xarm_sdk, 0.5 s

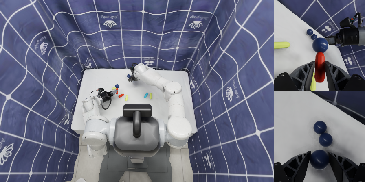R 561 49 50, 28 29 -92, 62 -78 -6, 34. L 411 183 103, 66 -67 -34, -20 -59 79, 17. Camera -177 -8 1230, 47 2 -88, 3 -100 0
right.set_servo_cartesian([561.4, 48.8, 50.1, -176.2, -23.4, 37.0])
right.set_gripper_position(368)
left.set_servo_cartesian([410.6, 183.1, 103.2, 113.3, -31.3, 31.8])
left.set_gripper_position(186)

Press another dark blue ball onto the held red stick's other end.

right.set_servo_cartesian([452.9, 91.0, 101.7, -150.6, -30.3, 12.3])
right.set_gripper_position(227)
left.set_servo_cartesian([410.5, 183.0, 103.1, 113.3, -31.3, 31.8])
left.set_gripper_position(26)
